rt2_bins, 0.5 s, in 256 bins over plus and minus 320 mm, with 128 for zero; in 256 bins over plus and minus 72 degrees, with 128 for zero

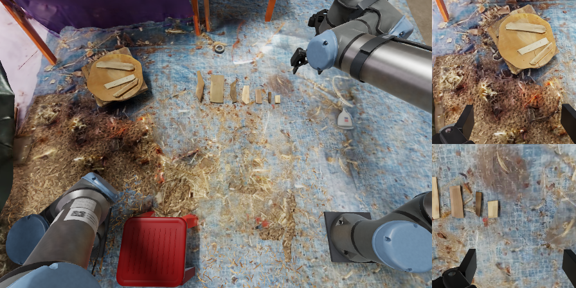R 570 -325 213, 0 0 -100, -1 -100 0, 87. L 370 542 472, 45 1 -89, 4 -100 1, 87. Camera 73 0 821, 33 1 -95, 2 -100 -1

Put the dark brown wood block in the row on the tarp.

1 128 128 128 128 128 128 0 128 128 128 128 128 128 0
